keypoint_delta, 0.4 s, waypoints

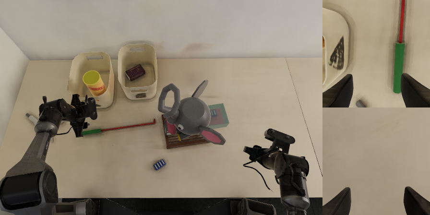R 352 754 156, 14 94 30, 92 0 -40, 57. L -317 779 319, 4 96 28, 16 27 -95, 53. Camera 915, -1 91 42, 100 1 0

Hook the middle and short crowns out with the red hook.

R500500500505500498496500502 L431571502507489437510529434
